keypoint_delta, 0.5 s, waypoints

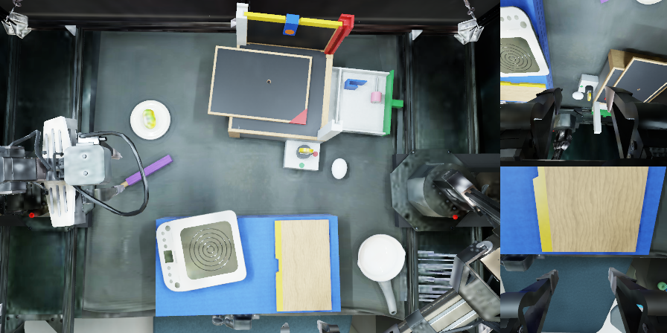R 135 740 -295, -2 100 0, 100 2 1, 64. L -210 554 33, 49 87 5, -12 0 99, 45. Camera 848, 2 100 8, 100 -2 0

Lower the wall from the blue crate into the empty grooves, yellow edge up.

R501507525499502504508499503 L500500500500500504500500495
